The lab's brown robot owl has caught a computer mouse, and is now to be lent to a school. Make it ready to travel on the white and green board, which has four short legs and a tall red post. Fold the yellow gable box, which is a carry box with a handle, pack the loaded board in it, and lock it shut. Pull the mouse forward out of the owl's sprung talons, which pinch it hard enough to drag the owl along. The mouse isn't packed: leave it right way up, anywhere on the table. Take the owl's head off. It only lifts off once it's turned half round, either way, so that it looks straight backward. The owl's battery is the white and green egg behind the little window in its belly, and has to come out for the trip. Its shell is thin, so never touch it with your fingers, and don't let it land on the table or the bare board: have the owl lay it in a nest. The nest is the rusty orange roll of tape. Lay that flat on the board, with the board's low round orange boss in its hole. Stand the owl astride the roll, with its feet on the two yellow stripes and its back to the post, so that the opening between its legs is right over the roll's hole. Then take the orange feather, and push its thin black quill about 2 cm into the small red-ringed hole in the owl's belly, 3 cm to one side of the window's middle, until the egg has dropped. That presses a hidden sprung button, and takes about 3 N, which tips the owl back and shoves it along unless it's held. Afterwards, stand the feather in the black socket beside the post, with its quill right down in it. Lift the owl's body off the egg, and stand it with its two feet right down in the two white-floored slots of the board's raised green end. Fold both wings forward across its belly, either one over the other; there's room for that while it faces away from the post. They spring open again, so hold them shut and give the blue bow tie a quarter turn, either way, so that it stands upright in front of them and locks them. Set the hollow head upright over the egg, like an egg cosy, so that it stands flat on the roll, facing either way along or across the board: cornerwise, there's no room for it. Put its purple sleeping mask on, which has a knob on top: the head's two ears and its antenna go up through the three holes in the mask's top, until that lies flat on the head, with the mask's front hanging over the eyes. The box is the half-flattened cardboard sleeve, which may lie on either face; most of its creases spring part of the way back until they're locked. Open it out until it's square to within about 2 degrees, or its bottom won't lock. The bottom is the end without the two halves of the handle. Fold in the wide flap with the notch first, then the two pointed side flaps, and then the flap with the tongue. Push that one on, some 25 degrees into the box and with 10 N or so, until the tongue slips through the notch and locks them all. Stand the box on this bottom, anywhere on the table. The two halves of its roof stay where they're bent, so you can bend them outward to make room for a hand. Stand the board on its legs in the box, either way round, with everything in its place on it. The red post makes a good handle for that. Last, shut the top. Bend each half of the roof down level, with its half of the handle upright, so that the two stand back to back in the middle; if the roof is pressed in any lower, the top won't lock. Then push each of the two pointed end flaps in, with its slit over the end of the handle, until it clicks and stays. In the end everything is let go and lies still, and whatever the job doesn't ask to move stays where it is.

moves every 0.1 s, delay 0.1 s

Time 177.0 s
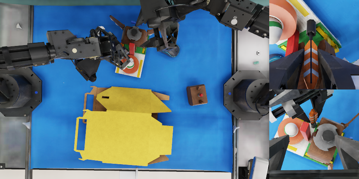C589 R510632293437577491484499599064 L490659288528593523434501575017

L502514486496501501490
L501515487497500502490
L502514487497500502490
L502514487496500501490
L501515486496501502490
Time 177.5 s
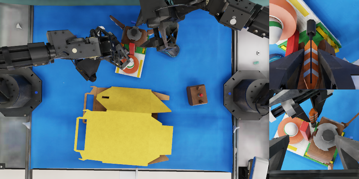C589 R510632293438578491484499599064 L490659288528593523434501575017

L502514487497501502490
L502514486497500502490
L502514486497500502490
L502514487497501502490
L501515487496501502490
L501515487496501502490
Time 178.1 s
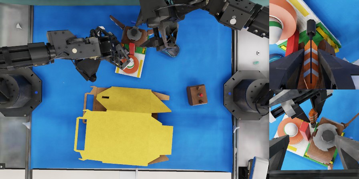C589 R510632294438578491484499599064 L490659288528593523434501575017

L502514487496500502490
L501515486496500502490
L501515487497500502514
L501515487497500502514
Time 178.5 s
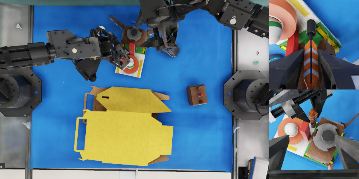C589 R510632294438578491484499599064 L490659288528593523434501575017

L502514487496500502512
L502512486496500501500
L502510487497500501500
L502510487497501501500
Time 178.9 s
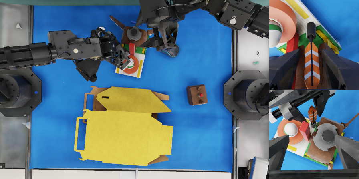C589 R510632294438578491484499599064 L489660288527594523434501575029

L502510487497501501500
L498497484497501501500
L495483482497500501500
L492473487
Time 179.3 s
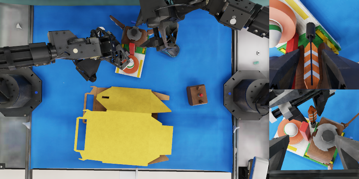C589 R510632294438578491484499599064 L489659288526594523433501574029

L493468494497501499500
L493471503497502499500
L493472512
L498482507498500498500
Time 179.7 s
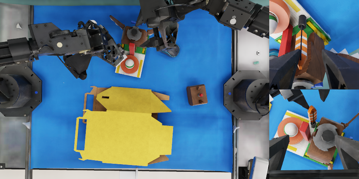C589 R510632294438578491484499599064 L484649290525594522434500575029

L503492498498500498500
L507499490497501498500
L508501488497501499500
L509499488498501498500
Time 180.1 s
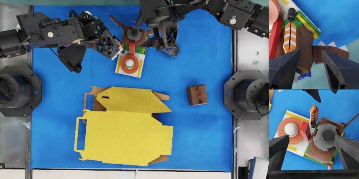C589 R510632294438578491484499599064 L481646294525594522433500574029

L509500489
L509500488498501498500
L509501488497501499500
L509501488497501499500
L509501488497501498500
L509502488498501498500
L508502488498501499500
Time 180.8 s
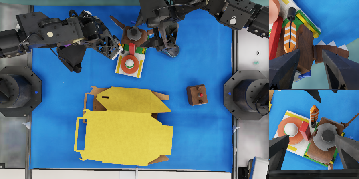C589 R510632294438578491484499599064 L482645294525594522433500574029

L508502488497501499500
L508502488497501499500
L509502488497501498500
L509502488497501498500
L508502488498501499500
L508502489
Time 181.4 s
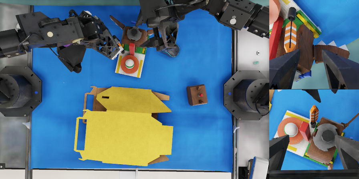C589 R510632294438578491484499599064 L482645294525594522433500574029

L508502488
L509502488497501498500
L509502487497501498500
R511510500498499502469 L507503490501498495500
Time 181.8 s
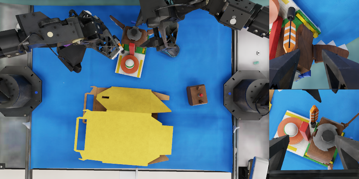C589 R510632294438578491484499599064 L482645294525594522433500574029

R523518502498498505469 L506505493505495492500
R528522504498499505481 L505506492506495491500
R530521505497502506470 L505508491505496489492
R531522502497502506473 L504509491504496487492
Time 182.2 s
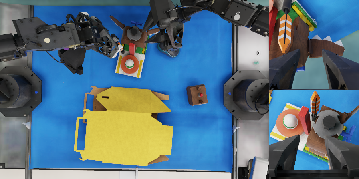C589 R516638295434574488481500598028 L482645296531590531428501569028

R528520500497502505485 L504509492503497488495
R530521501498503506495 L504509492502498487494
R531524501499504506500 L503510493501498485494
R529521501499504505500 L503510493500498486500
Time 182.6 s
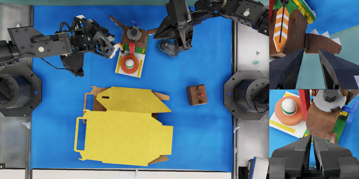C589 R525646296429569488483499599000 L482647297542582539424508565020

R514521499498504503500 L502511495498498484494
R501521496499503502500 L501512498496497482495
R491524492 L500513499493497480493
R487524489 L500513498490498480500
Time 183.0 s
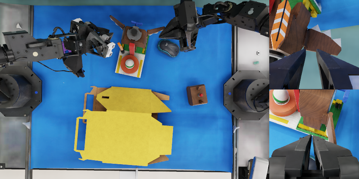C589 R529652299425566493489498599000 L481648299556571542424524561012

R490516488 L500513498488499481500
R496509491 L500512497486499481500
R499505493 L500513497484498482493
R500504494 L500514498481498483493
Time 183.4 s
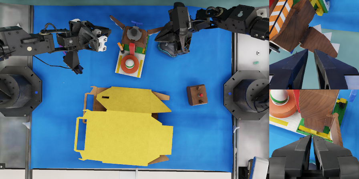C589 R526657297425566493489499599000 L480650301571561536431547556004

R500503494 L500515498479498485500
R501503494 L500515496479500487500
R500503493 L500515495478501488500
R500503493 L500515496477501488500
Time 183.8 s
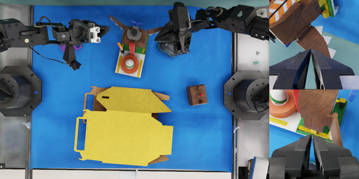C589 R526657298425566493490499599000 L479650304581553526441569542000

R500503494 L500515496476502489500
R500503494 L500514495475502490500
R500503493 L501511496475503490500
R501503494 L503508498475503490500
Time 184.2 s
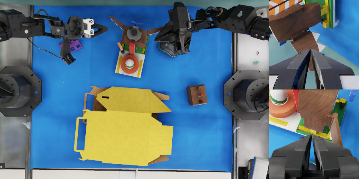C589 R526657298425566493490499599000 L477653305587548512450583524000

R500503494 L511510498478503492500
R501503494 L517511497482502493500
R500503493 L518509495487502495500
R501503494 L517508495491501497500
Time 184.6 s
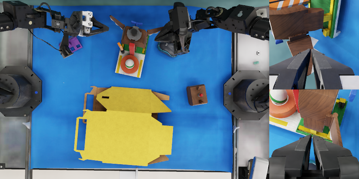C589 R526657298425566493490499599000 L478655306590543500457590508000

R500503494 L516507494493500498500
R500503494 L517507492494500498500
R500503494 L517507492495500498500
R501503494 L517507492495500498500
